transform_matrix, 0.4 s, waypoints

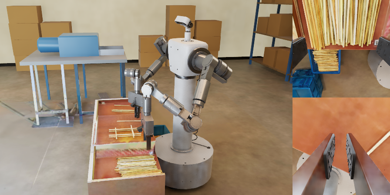R 385 8 115, 6 10 -99, 34 -94 -7, 14. L 483 478 162, 0 0 -100, -19 -98 0, 94. Camera 953 1733 922, -33 -88 -34, -94 35 0
right matrix: 0.940 0.336 0.061 0.385 0.329 -0.939 0.099 0.008 0.090 -0.073 -0.993 0.115; gripper: 0.014
left matrix: 0.982 -0.191 -0.003 0.483 -0.191 -0.982 -0.002 0.478 -0.003 0.002 -1.000 0.162; gripper: 0.094

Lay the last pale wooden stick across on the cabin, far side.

right matrix: 0.957 -0.288 0.022 0.341 -0.288 -0.949 0.130 -0.046 -0.017 -0.131 -0.991 0.090; gripper: 0.013
left matrix: 0.981 -0.194 0.005 0.483 -0.194 -0.981 -0.003 0.478 0.005 0.002 -1.000 0.162; gripper: 0.093
